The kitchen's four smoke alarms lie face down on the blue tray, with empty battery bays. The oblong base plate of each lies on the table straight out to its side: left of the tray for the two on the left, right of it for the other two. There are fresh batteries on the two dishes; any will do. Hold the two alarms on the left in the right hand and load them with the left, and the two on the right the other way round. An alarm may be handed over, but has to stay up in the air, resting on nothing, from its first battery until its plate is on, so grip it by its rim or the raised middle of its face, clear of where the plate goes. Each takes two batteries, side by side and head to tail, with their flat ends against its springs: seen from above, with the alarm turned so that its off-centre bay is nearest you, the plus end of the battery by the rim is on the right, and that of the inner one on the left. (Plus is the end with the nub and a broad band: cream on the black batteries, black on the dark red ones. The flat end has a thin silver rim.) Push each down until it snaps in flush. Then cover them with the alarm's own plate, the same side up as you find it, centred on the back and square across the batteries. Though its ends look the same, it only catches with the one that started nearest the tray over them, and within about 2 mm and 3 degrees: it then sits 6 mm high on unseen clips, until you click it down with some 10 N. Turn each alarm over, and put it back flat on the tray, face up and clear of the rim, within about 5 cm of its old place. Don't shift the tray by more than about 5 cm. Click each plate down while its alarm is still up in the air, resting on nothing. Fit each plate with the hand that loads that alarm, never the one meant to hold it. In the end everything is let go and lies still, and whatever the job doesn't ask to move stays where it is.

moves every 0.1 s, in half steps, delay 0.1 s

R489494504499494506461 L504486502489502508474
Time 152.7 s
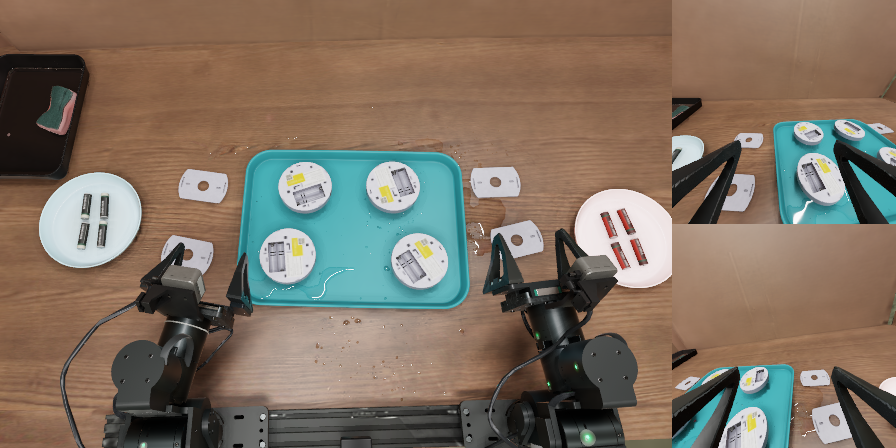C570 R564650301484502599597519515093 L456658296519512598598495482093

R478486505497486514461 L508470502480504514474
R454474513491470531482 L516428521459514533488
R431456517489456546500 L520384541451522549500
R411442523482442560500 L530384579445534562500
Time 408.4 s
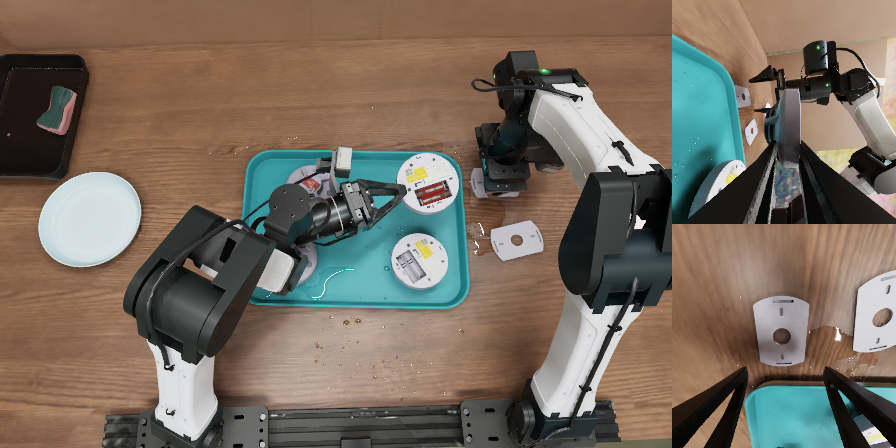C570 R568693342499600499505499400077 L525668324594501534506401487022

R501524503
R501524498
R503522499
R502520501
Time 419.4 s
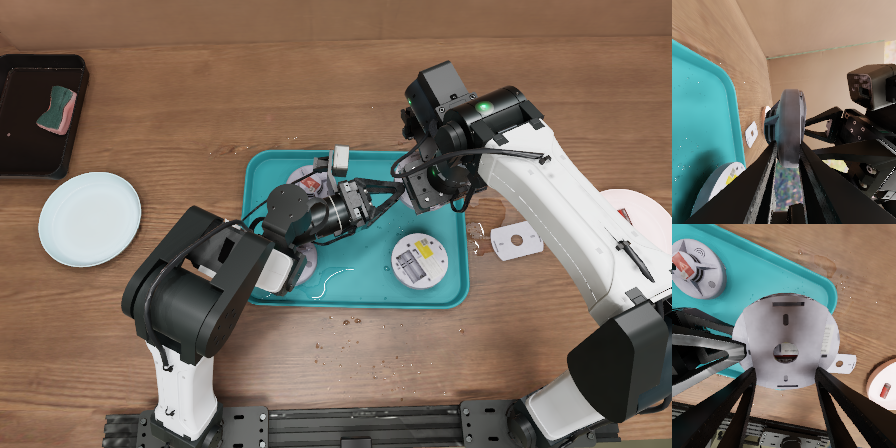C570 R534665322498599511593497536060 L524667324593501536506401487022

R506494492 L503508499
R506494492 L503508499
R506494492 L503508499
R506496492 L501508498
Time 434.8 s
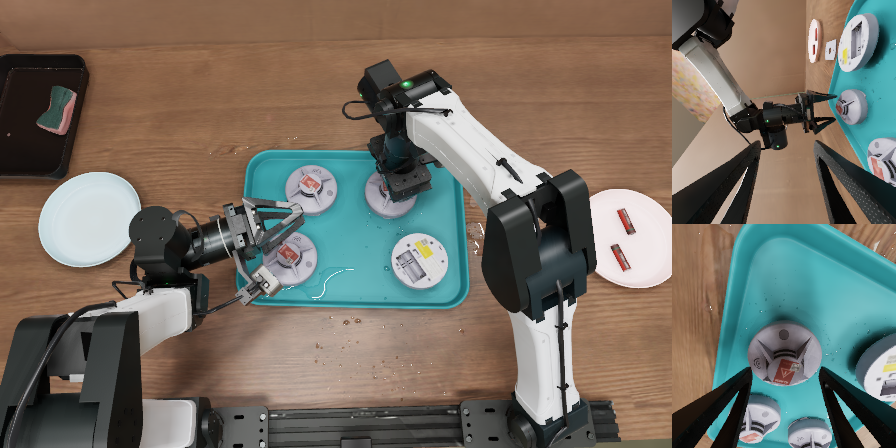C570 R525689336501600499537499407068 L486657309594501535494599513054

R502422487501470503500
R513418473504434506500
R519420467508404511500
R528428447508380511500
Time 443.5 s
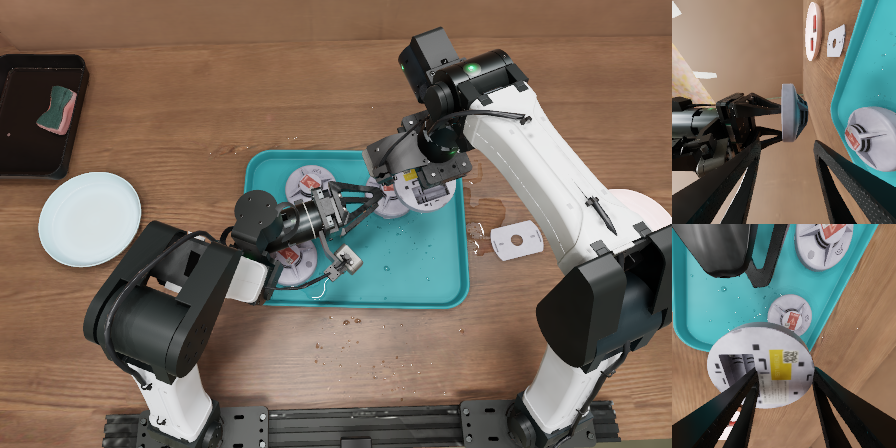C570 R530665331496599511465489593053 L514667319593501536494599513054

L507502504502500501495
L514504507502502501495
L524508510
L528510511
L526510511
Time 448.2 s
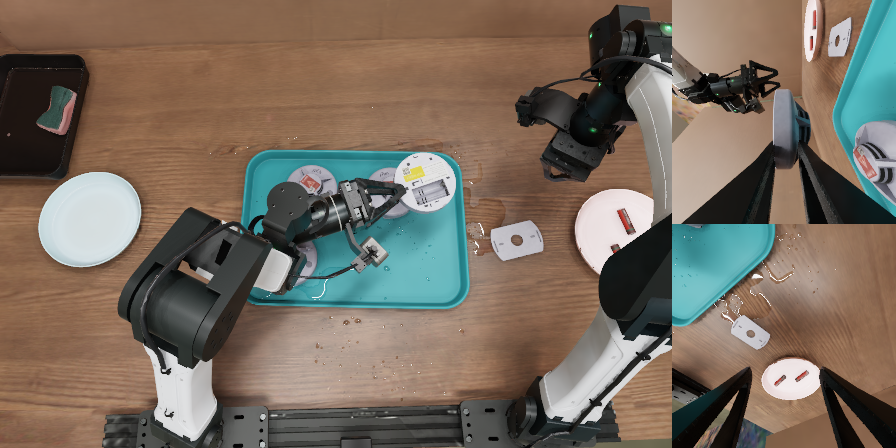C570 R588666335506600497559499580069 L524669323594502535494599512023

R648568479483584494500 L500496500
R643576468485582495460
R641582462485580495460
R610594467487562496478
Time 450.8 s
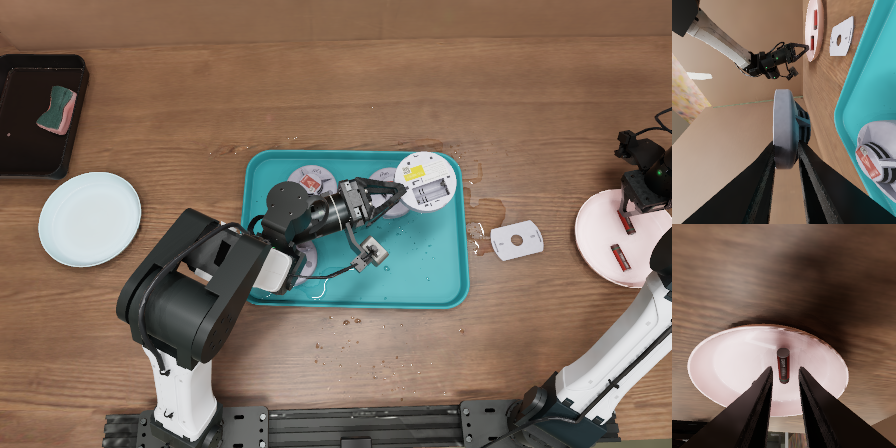C570 R629696326502598482598502522028 L524669323594501535494599513023

R494516499
R494516499
R494516499
R496512500
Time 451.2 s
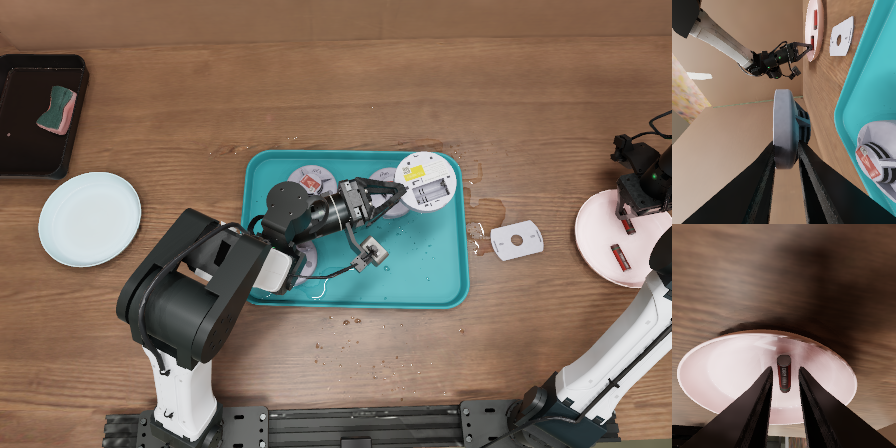C570 R629699326502598481598502522028 L524669323594501535494599513023

R495508502
R495504502
R495502502
R495502502
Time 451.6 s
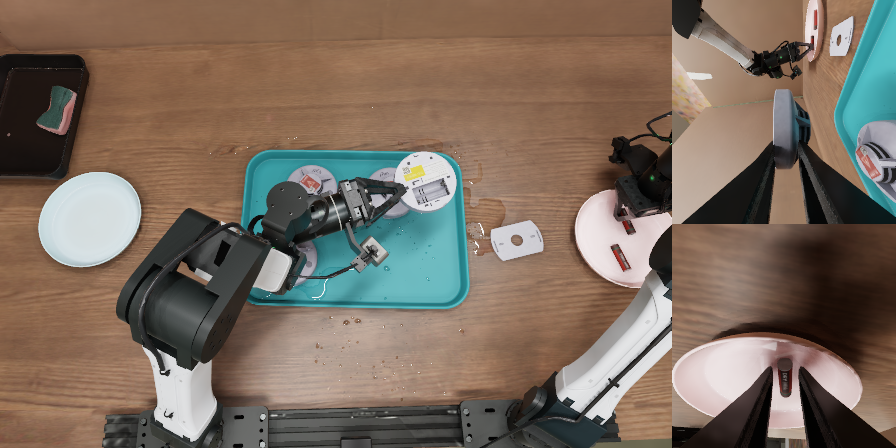C570 R629700325502598481598503522028 L524669323594501535494599513023

R495502502
R496502503500498500473
R497500501500498500473
R497500501500500500488
R498500499500500500488
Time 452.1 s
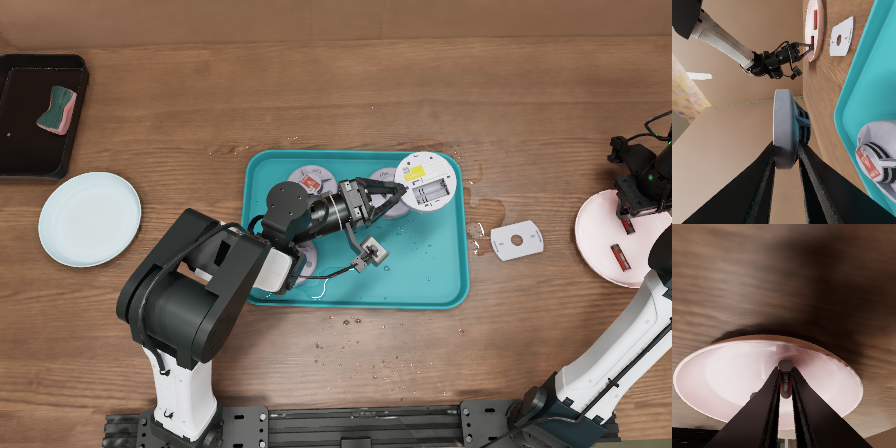C570 R628700326502598481597502522013 L524669323594501535494599513023

R498500499500500500488
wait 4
R500476500
R500452500500498500490
R470412516505484503490
R446374542517470502490
R406362561526448502490
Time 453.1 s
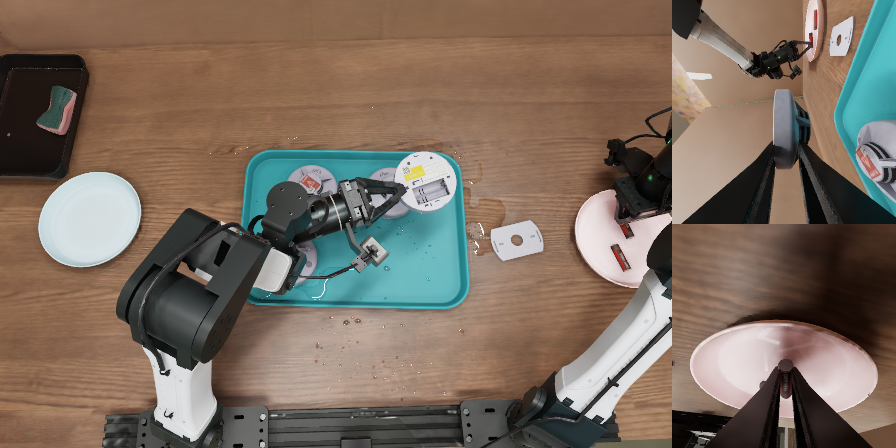C570 R624697323499597475597507525013 L524669323594501535494599513023

R378360567533432505490
R358372553533422510490
R348390532529420514490
R344402508523418516490
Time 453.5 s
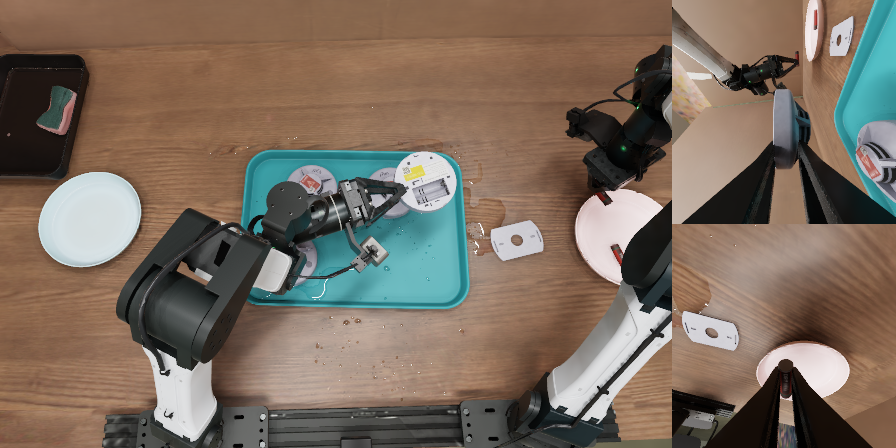C570 R604680332504599487582504557013 L524669323594501535494599513023

R343406496523416516490
R342406480523412516490
R342406467525410517490
R344408454524408519490
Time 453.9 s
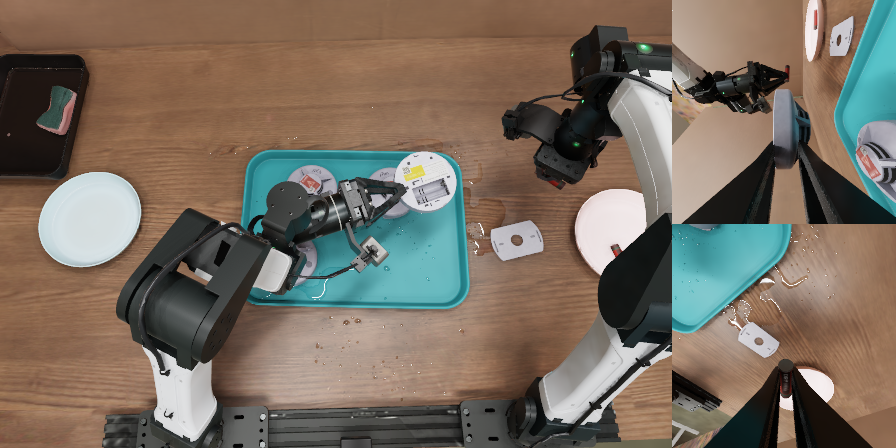C570 R581670332502600496555503584013 L524669323594501535494599513023

R347412445524406519490
R350430446524406519490
R352444447523406520490
R364468460520416519490
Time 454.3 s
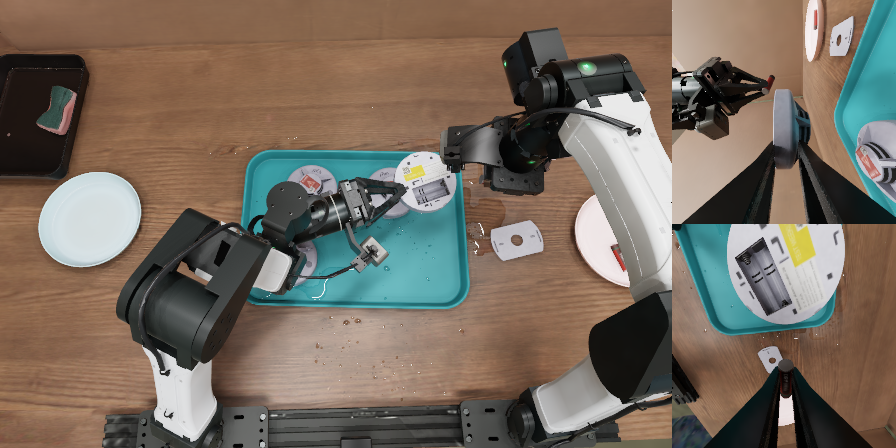C570 R552659323493600505503495600013 L524669323594501535494599513023

R374484471518424518490
R415494483512450512490
R450494489509472509490
R479490497505488507490
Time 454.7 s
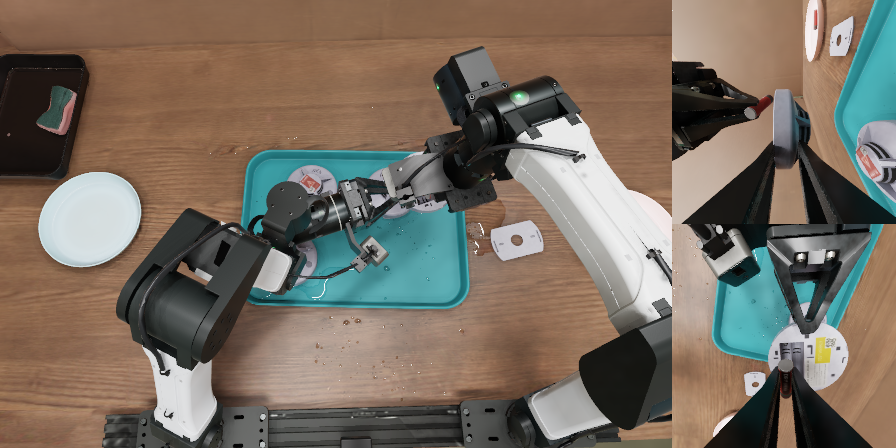C570 R534660318485599508469488594013 L524669323594501535494599513023

R490486497504494506490
R492482498504496506490
R492482498504496506490
R492482498504496506490
R492482498504496506490
R494482499504496506490
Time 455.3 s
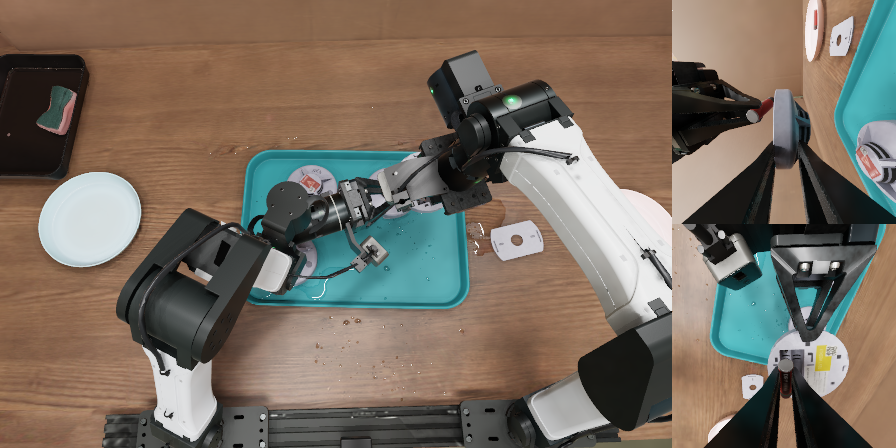C570 R533661318485599508467488594013 L524669323594501535494599513023

R496482500504496504490
R497484501505498503490
R499484502
R499488502
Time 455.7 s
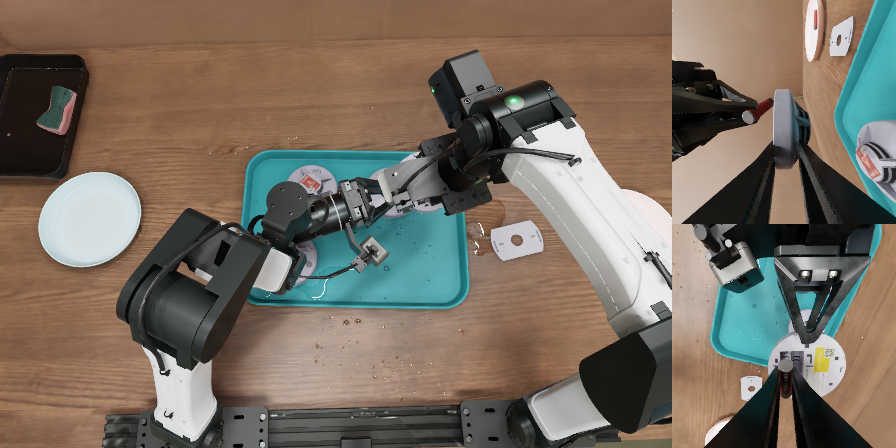C570 R532660318483598508466487593013 L524669323594501535494599513023

R499494502
R499496502
R499496502
R499496502
R501496503
R501498503
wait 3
R500506504498500499490
R499512506499498497490
R499518506496498498490
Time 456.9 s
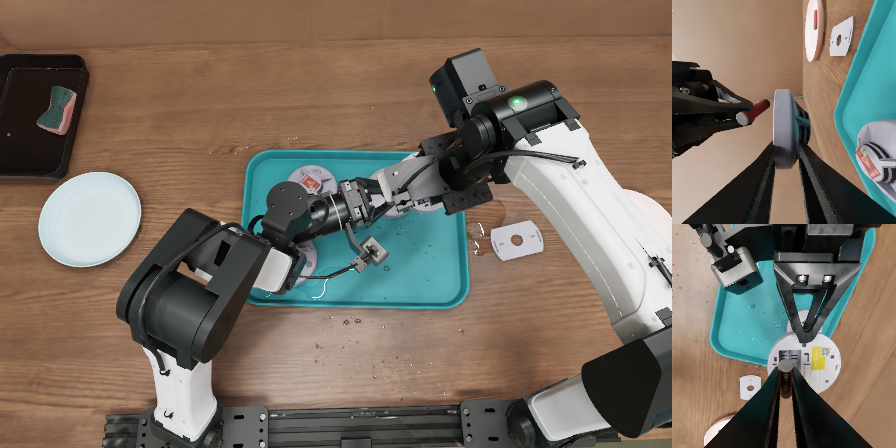C570 R532659318482598509465485593013 L524669323594501535494599513023

R500524504495498497490
R502528505493498496490
R505532507491500496490
R508532506491500496490
R509532504488500496490
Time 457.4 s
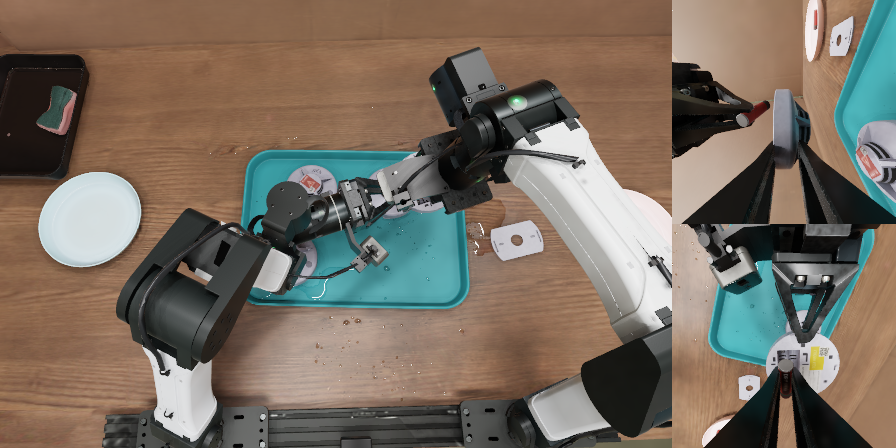C570 R532659318482598509465485592013 L524669323594501535494599513023

R509530504490498497490
R511532505490500497490
R509532504490500497490
R508534502488500496490
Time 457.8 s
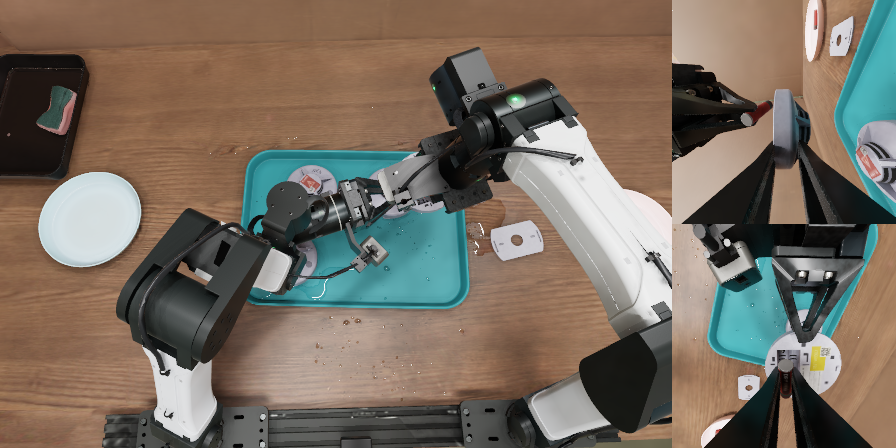C570 R532659319483598509464485592013 L524669323594501535494599513023

R506536501488500496490
R505536503488500496490
R506532501488500496490
R506532501488500496490
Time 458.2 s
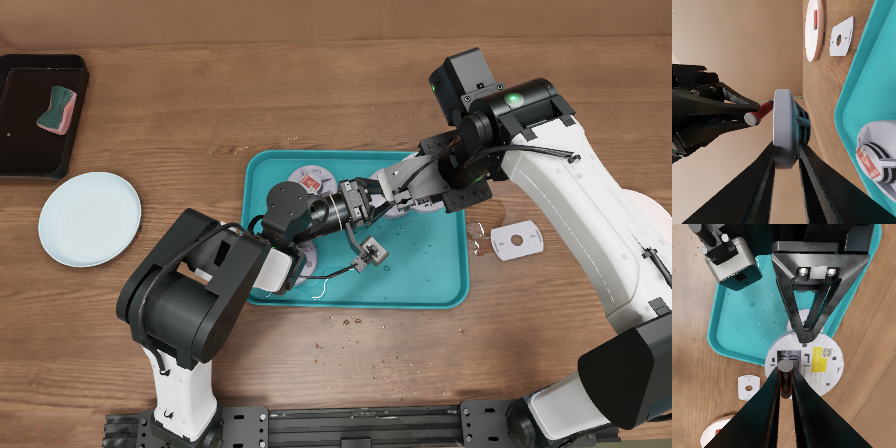C570 R532660319483598508464486592013 L524669323594501535494599513023

R505528503490500497490
R505526503492502498490
R505526503492502498490
R504522500492500498490
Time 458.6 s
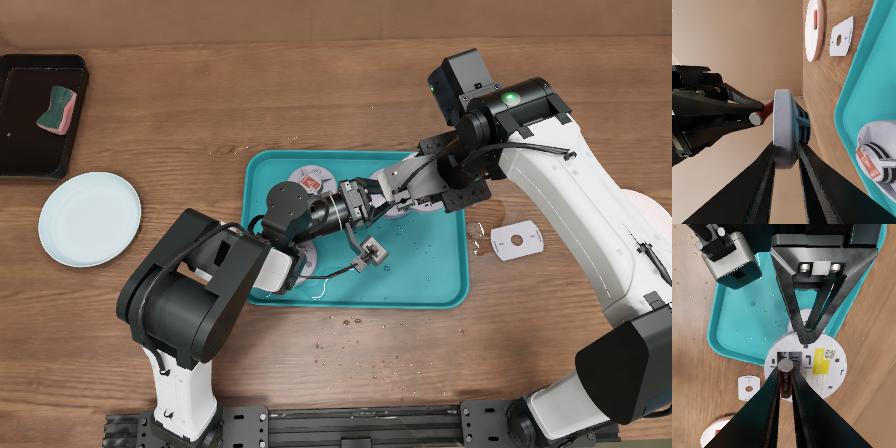C570 R532662319484598506464488592013 L524669323594501535494599513023

R504516497494500499490
R501508498
hold
hold
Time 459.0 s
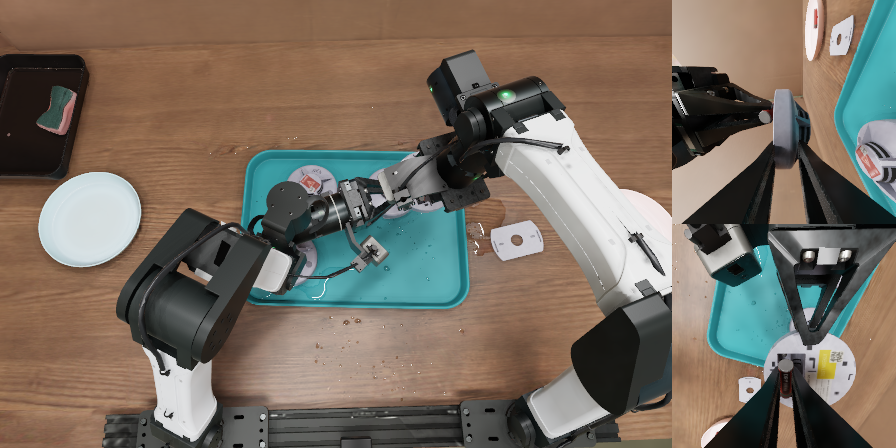C570 R533664319484599504464490593013 L524669323593501536494599513023

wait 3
R501502498500500500514
R500502500500500500511
R501486498504500502508
R502472496507500504500
